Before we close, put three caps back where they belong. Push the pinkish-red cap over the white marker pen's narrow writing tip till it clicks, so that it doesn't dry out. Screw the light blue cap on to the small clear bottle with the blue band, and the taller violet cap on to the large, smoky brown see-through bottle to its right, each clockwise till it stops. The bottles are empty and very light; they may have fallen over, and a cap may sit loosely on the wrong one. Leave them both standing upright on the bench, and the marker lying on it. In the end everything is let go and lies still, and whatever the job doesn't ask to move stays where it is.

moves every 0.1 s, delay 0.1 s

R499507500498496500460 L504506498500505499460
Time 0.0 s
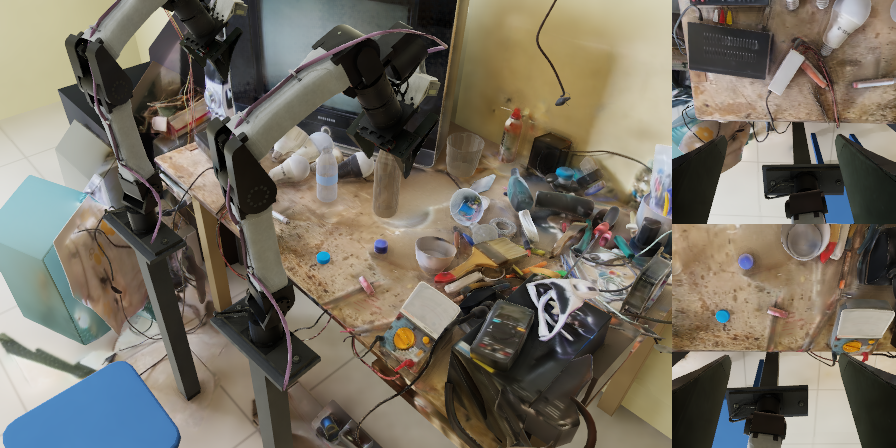C540 R524643466537587534569499428087 L429645566536586535570500428087

R498514501496491501460 L507512497499511498460
R497520501494486501475 L511517493499518496475
R496522503493482500500 L515517489500524494500
R495524504493479500500 L515517487500527493500
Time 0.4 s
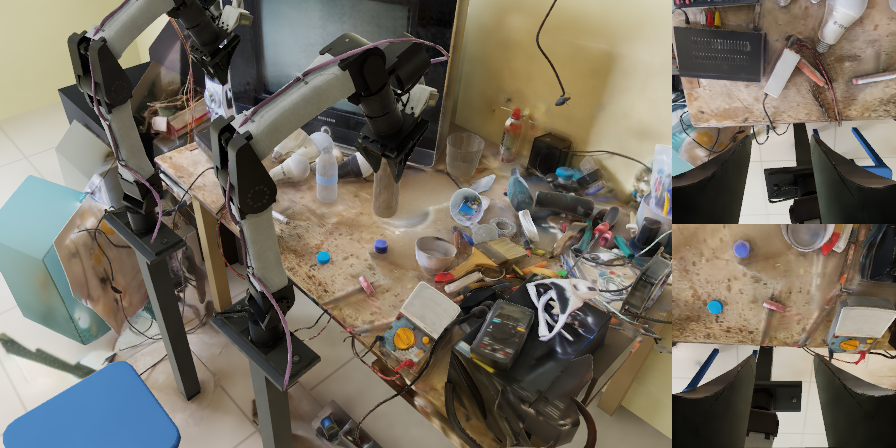C540 R524649465531590530574497433046 L431651566539588529563498422047

R493524504494477500500 L515517486501528492500
R493523503494476500500 L516519486501529491500
R492522503494475500500 L515520485501529491500
R493521504495475499500 L515520484501529490500
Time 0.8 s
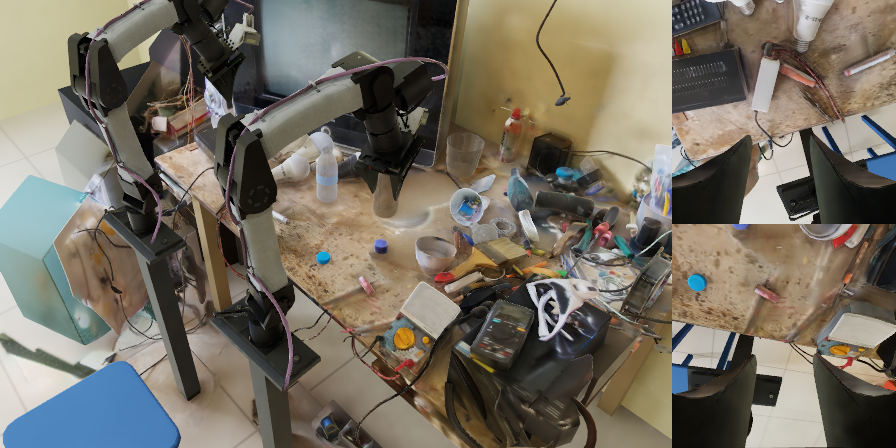C540 R523659465522594526586494449045 L435660562548586516541493409047

R493522504495475499500 L515520484501529490500
R493522503495475500500 L515520483502529489500
R493521503495475500500 L515521482502529489500
R493521503495475500500 L515521480502529489500
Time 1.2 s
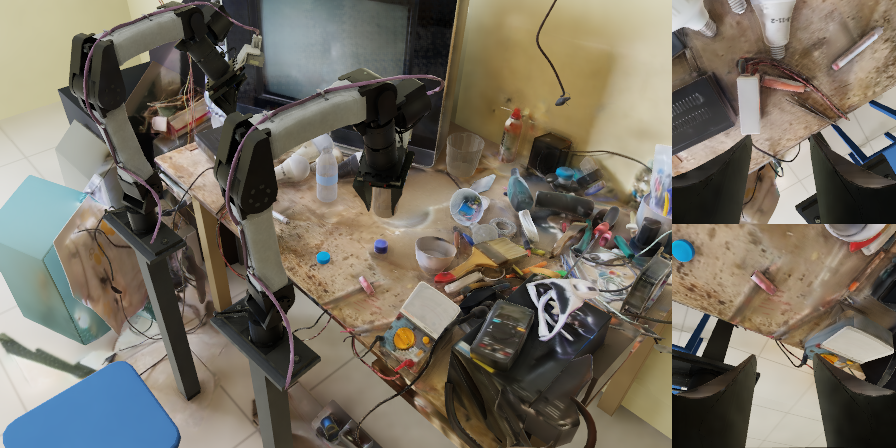C540 R521669464514597522595493470045 L438671558555584500516489402047

R494523503494475500500 L516521479503529488500
R494524502494475500500 L517522479503529488500
R495525501493475500500 L518523476502530488500
R496525499492476500500 L518523475502530488500
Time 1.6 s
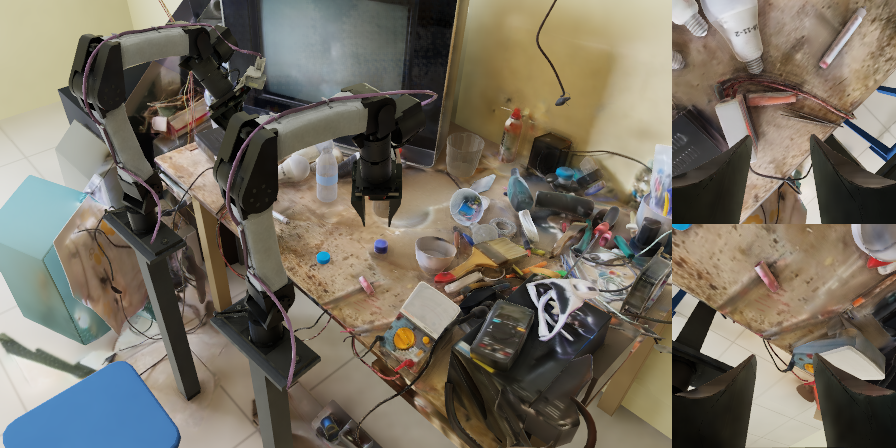C540 R519677464507598517600494494045 L441681552558580485491489401047

R497526499492476500500 L518526474502530488500
R498526498491476500500 L518528473501529488500
R497527498490476501500 L518529473501529488500
R497527498491477501500 L518527473501527489500
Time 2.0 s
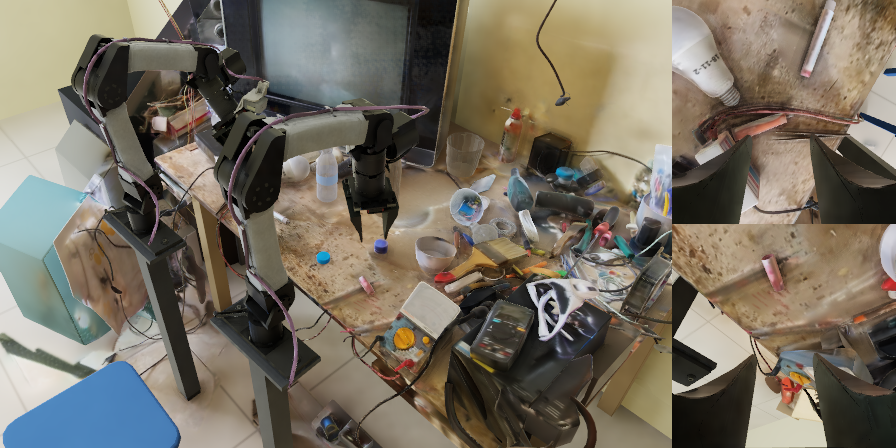C540 R517686463502600509598497517045 L444691544557576470463492407046

R498525498492480500500 L517524474501524489500
R499522498493483500500 L516519477501520490500
R500515499495487500500 L512511483500514492500
R500514500497491500500 L512508485499510493500
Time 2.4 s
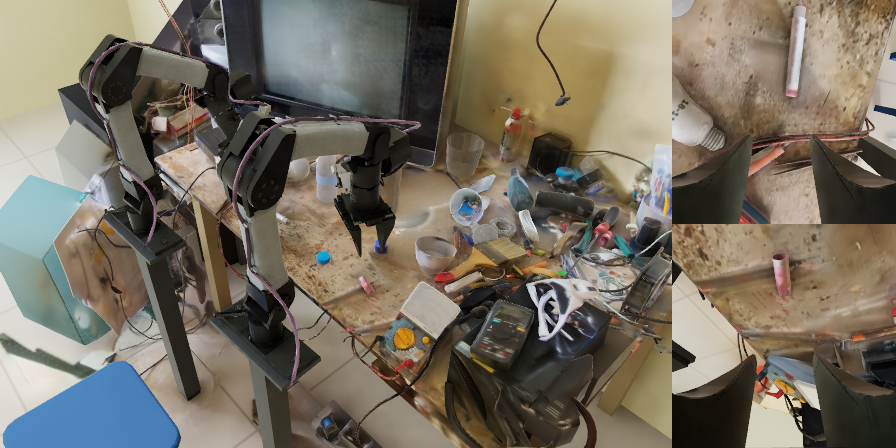C540 R516694462499600501594500535045 L448700538554574459444496418046

R501514501499494500500 L512507487499506494500
R500514501499495500500 L512508487498505495500
R499512501499496500500 L509506487497504497500
R499511501499497500500 L509505488496503498500
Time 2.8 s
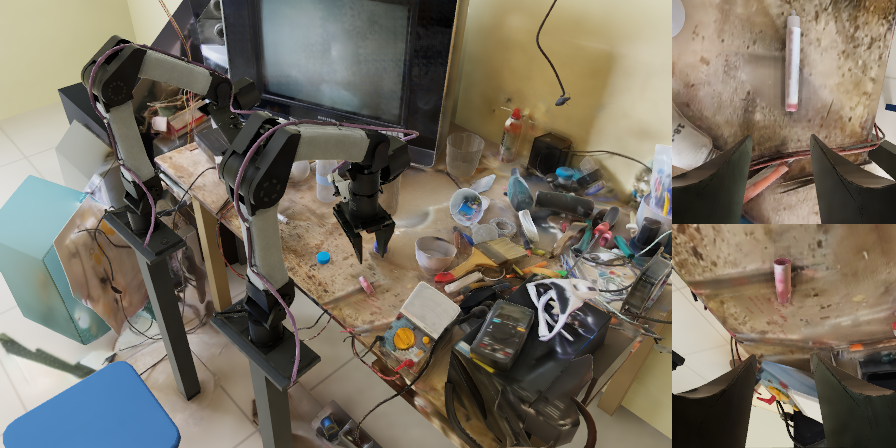C540 R516698462499600500592501540045 L450704535554573458438500421046

R499510501499497500500 L508504489496502498500
R499510501499497500500 L508505490496501497500
R499509502499497500500 L507505489496501497500
R499508502 L506503490496501498500
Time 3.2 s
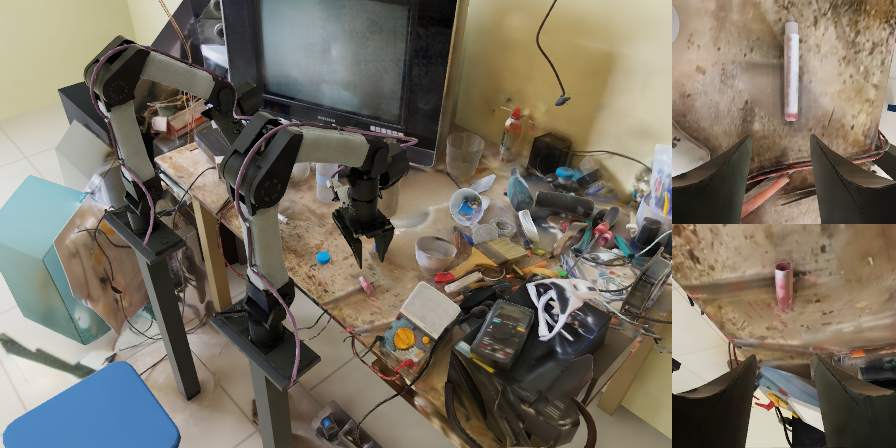C540 R516701461499600500591501541045 L452706534554573457437501422046

R499505502 L505500491496501498500
R499503501 L505499493496501498500
R499502502 L504499493496501498500
R499502502 L504498494497501498500
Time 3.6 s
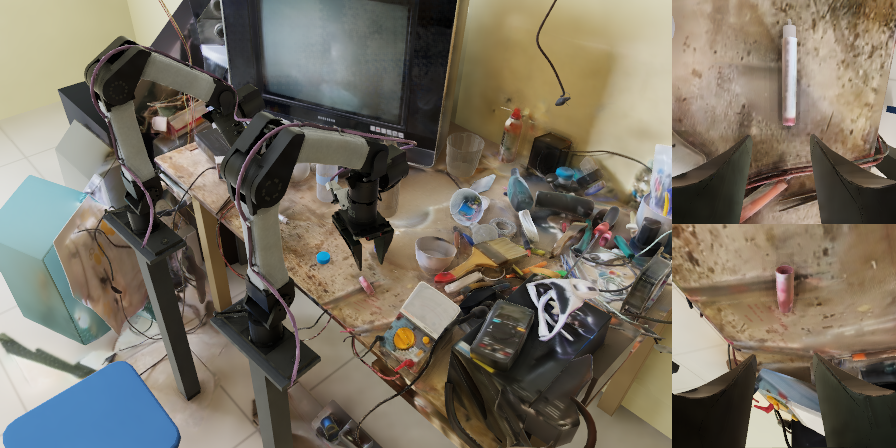C540 R516702461499600499591501542045 L452707533553573457437500422046

R500501502 L505498494497501497500
R500501502 L504498495497501498500
R500501502 L502499496
L501499498
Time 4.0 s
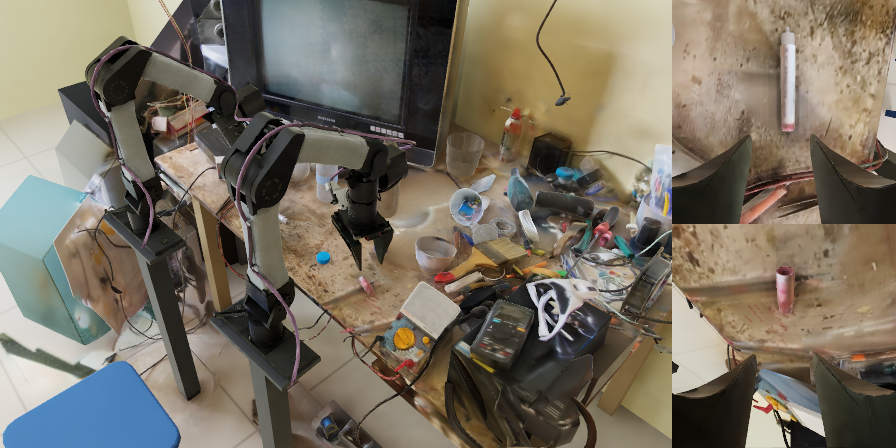C540 R516702461499600499591501542045 L453707532554571455436499423046

hold
hold
hold
hold
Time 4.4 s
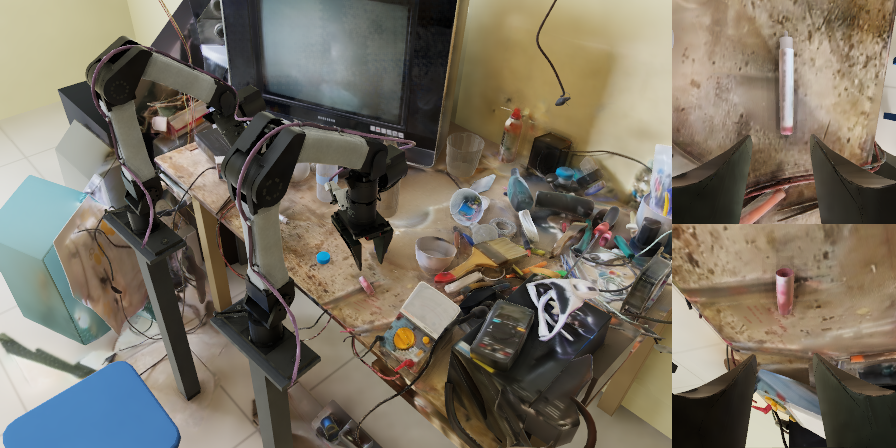C540 R516703462499600499590501543045 L453706531554570454436499423046

R500512500 L505509494
R501525500500501500500 L511518488
R499531497 L512525483
R498528496498502502500 L507526484498498503500
R499522496 L505522488499498504500
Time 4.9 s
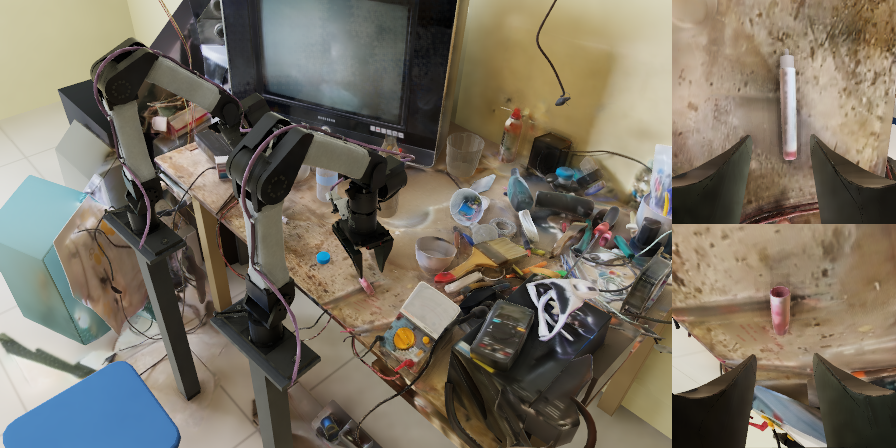C540 R516710462500600500590500543045 L458711527555569453434502425046

R499513497 L501514494500497504500
R499511497 L501512496501497503500
R500510498 L503511499501497502500
R500511498 L503512498501498503500
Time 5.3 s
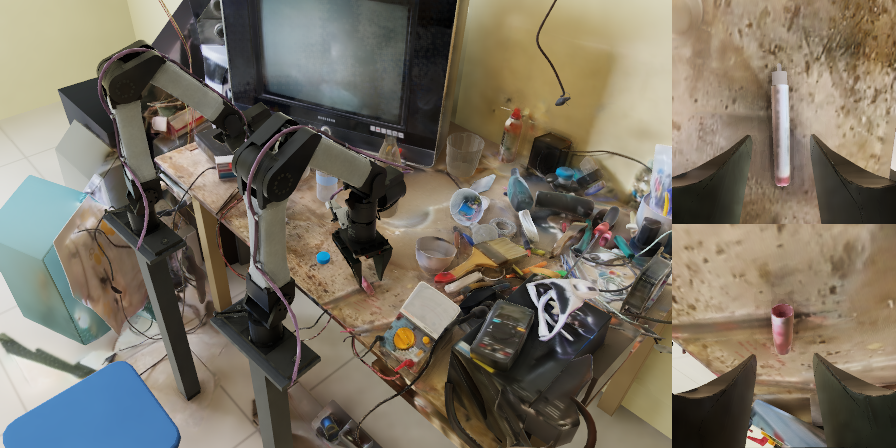C540 R516716462500600499590501543045 L460715524555568452435500424046

R499510497 L502512498501498503500
R499509498 L502511499502498502500
R499509498 L501510499502498502500
R500509498 L501511500502498503500
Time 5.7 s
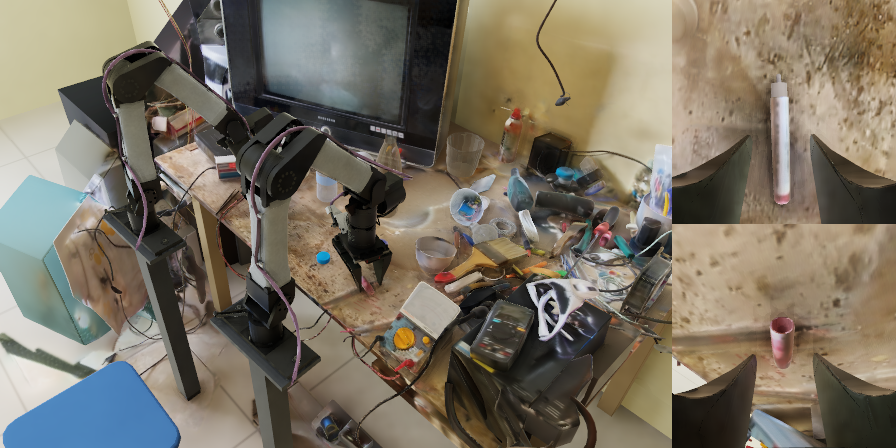C540 R516719462500600499590501543045 L462718522555568452435499424046

R500507498 L501510500502498503500
R499504497 L500507502502498502500
R499501497 L498505503502498502500
R500500498 L498504504502498501500
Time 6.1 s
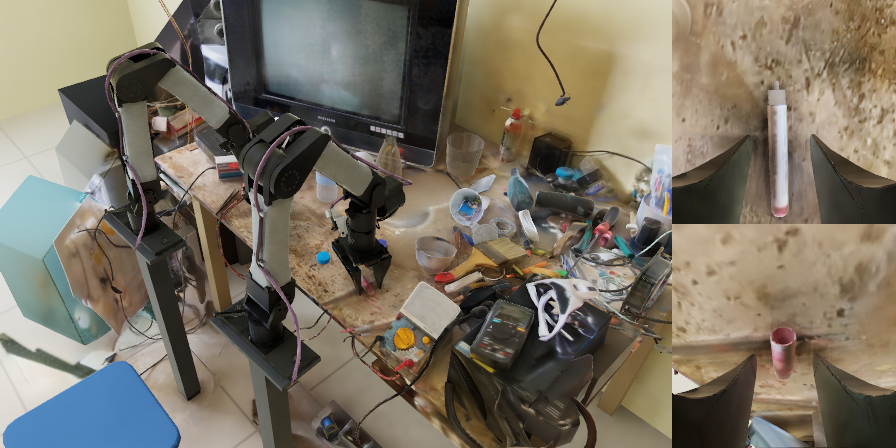C540 R516721462499600499590501543045 L463719521554569452435498424046

L498504504503499501500
L498504504503499501500
L499503504
L499502503
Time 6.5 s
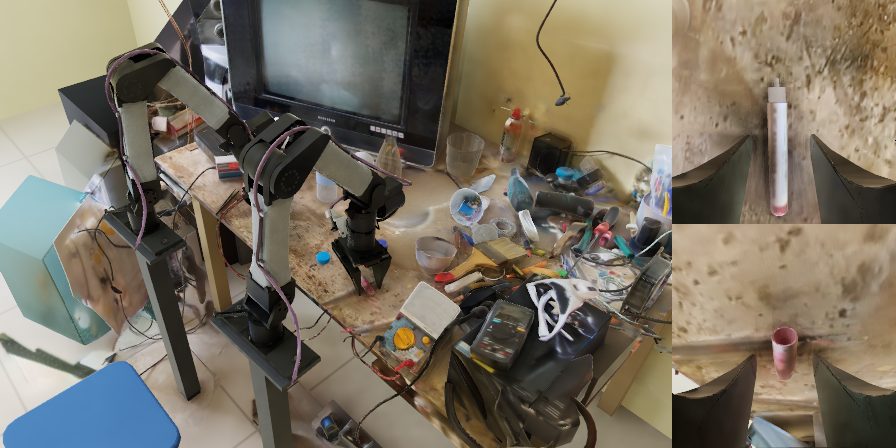C540 R516721462499600499590501543045 L463720521554570453435498424046

hold
hold
hold
hold
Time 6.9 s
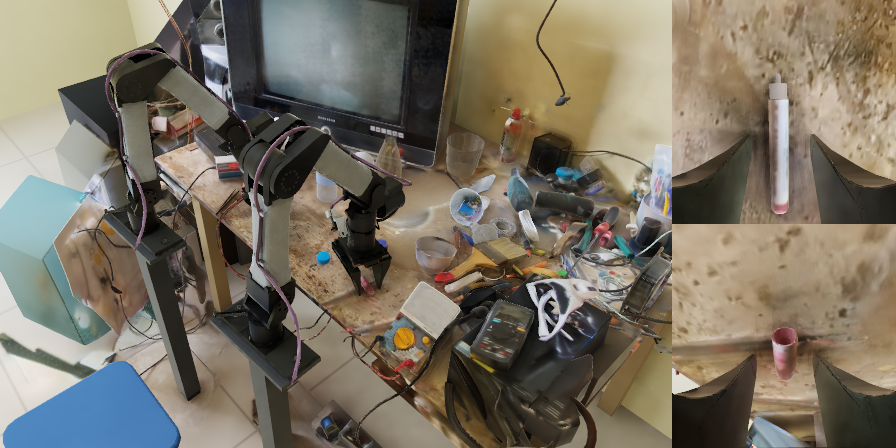C540 R516721462499600499591501542045 L462721522554571454436499423046

hold
R500500500500500500494 L501500500500500500493
R500500500500500500494 L502501501500500500493
R500500500500500500460 L501501501500500500460
R500500500500500500460 L501501501500500500461
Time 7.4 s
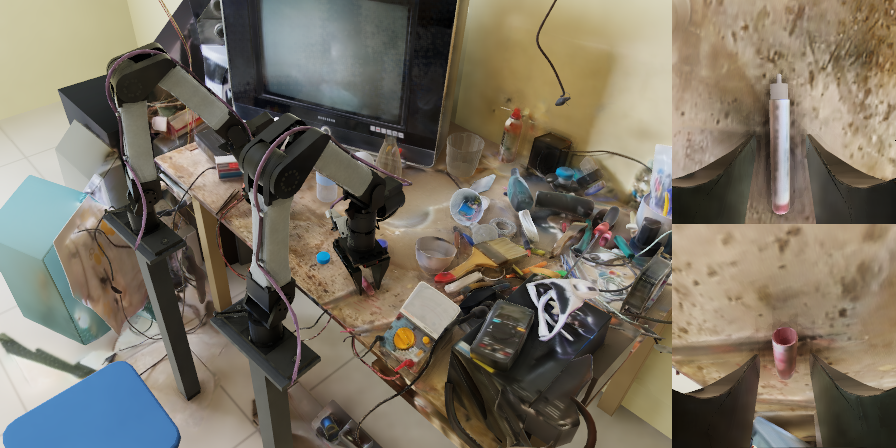C540 R516721462499600499591501542030 L462721522554570454436499423031

R500500500500500500480 L501501501500500500480
R500500500500500500485 L501501501500500500487
R500500500500500500485 L501501501500500500487
R500500500500500500485 L501501501500500500487
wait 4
R501490501502500498490 L501491501501500498490
R501481501505500495490 L501482501503500495490
R498462506509499490490 L501464498502500496490
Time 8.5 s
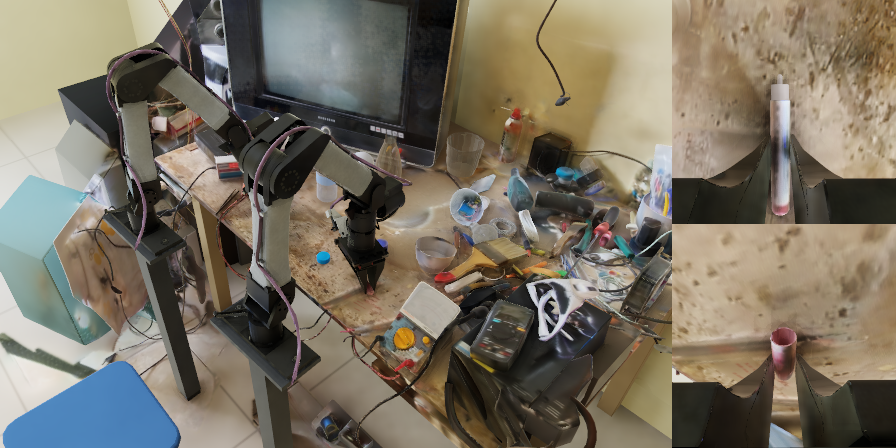C540 R516721462500600499591501542016 L463721522554570454436499423014

R493447509511498487490 L500446496501500497490
R488452515513498484490 L505444496499500498490
R483463519515497483490 L512449496499500498490
R478474518514497484490 L508460492496500501490
